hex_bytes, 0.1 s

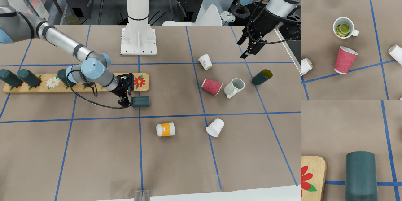R -77 719 342, 42 91 2, 5 0 -100, 88. L 425 461 462, -11 99 -9, -15 -10 -98, 88. Camera 810, 4 91 41, 100 -5 0

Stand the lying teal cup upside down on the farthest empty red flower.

80180A844800800800008800800800800800800000
